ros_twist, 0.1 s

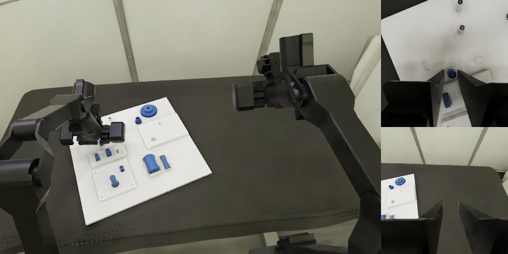R 347 -253 271, 76 -1 -65, -1 -100 0, 24. L 453 210 36, 30 -3 -95, -9 -100 0, 21. Camera -119 0 707, 66 -10 -75, -15 -99 0

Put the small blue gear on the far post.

right_twist: {linear: {x: 0.000, y: 0.000, z: 0.000}, angular: {x: 0.00, y: 0.00, z: 0.00}}
right_gripper: {position: 0.024}
left_twist: {linear: {x: -0.001, y: 0.000, z: 0.051}, angular: {x: 0.00, y: 0.00, z: 0.00}}
left_gripper: {position: 0.028}
